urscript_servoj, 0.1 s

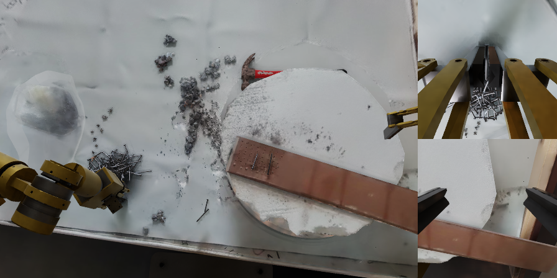R joints -47 40 87 -99 57 135 28, 432 -468 164, 0 1 -100, -1 -100 -1, 91. L joints 32 74 -7 -115 -58 107 30, 287 232 20, 9 7 -99, -64 77 -1, 5. Camera 123 -70 896, 36 8 -93, 6 -100 -6
servoj([-0.8250, 0.7004, 1.5122, -1.7228, 0.9946, 2.3646, 0.4824]) # right
rq_move(0) # right
servoj([0.5554, 1.2975, -0.1251, -2.0128, -1.0136, 1.8741, 0.5304]) # left
rq_move(242) # left

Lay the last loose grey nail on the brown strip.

servoj([0.5612, 1.3143, -0.1248, -2.0113, -1.0123, 1.8837, 0.5201]) # left
rq_move(255) # left
